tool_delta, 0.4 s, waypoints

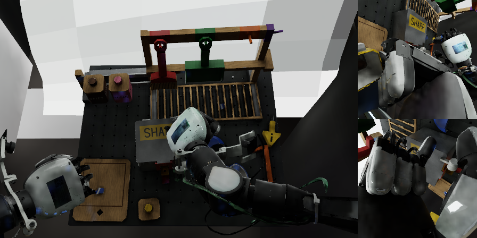R 49 741 273, -8 99 -14, 52 -8 -85, 33, tips 51 108 74, 54 50 79, 28 80 14, 41 79 -2, 54 79 -14. L -256 700 185, -1 100 0, 89 1 46, 47, tips 38 -110 75, 38 -37 78, 23 -73 15, 37 -72 0, 53 -72 -12. Camera 851, -2 90 43, 100 2 0

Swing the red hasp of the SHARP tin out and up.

R432518497478515448497 L499500499499500501453t500500500
